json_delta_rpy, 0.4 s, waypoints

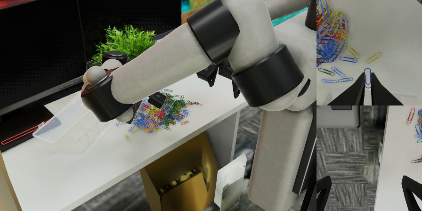R 297 -178 144, -3 1 -100, 100 0 -3, 89. L 457 62 69, 0 -1 -100, -49 87 -1, 8. Camera -270 646 773, 59 -57 -58, -70 -72 0

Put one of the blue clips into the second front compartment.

{"left": {"position": {"x": 31.8, "y": 38.8, "z": 3.7}, "rotation": {"roll": 0.7, "pitch": 0.4, "yaw": 26.8}, "grip": 0.05}}
